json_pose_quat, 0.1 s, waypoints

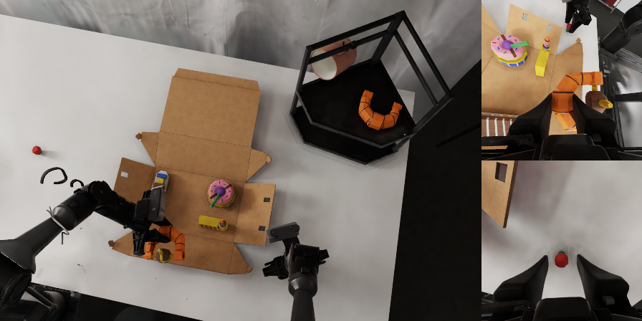R 229 -278 28, 0 -1 -100, 48 -87 1, 52. L 233 50 99, -13 -66 -74, -94 -16 30, 36. Camera 122 -165 1272, 27 6 -96, 21 -98 0
{"right": {"position": [0.229, -0.278, 0.028], "rotation": [0.003, 0.968, 0.250, 0.000], "gripper": 0.052}, "left": {"position": [0.233, 0.050, 0.099], "rotation": [0.322, 0.746, -0.561, 0.158], "gripper": 0.036}}

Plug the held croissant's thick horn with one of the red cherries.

{"right": {"rotation": [0.000, 0.969, 0.248, 0.001], "gripper": 0.053}, "left": {"position": [0.232, 0.050, 0.099], "rotation": [0.321, 0.747, -0.561, 0.157], "gripper": 0.000}}
